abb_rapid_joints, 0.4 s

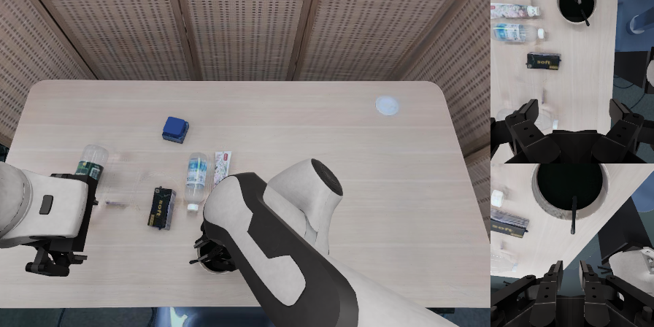R joints 12 -3 17 -147 62 128 3, 318 72 178, -28 63 -73, -91 -40 0, 22. L joints 0 -42 1 -153 0 112 45, 332 256 320, 1 -1 -100, -100 -3 -1, 85. Camera 266 -16 808, 37 1 -93, 4 -100 0
T_ROB_R: MoveAbsJ [11.7,-3.1,17.2,-147.1,62.1,128.0,3.2], vmax, fine, tool0;
T_ROB_R: g_MoveTo 22.0;
T_ROB_L: MoveAbsJ [0.5,-41.5,0.7,-152.9,-0.3,112.2,44.7], vmax, fine, tool0;
T_ROB_L: g_MoveTo 85.0;

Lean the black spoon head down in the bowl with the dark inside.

Stop;
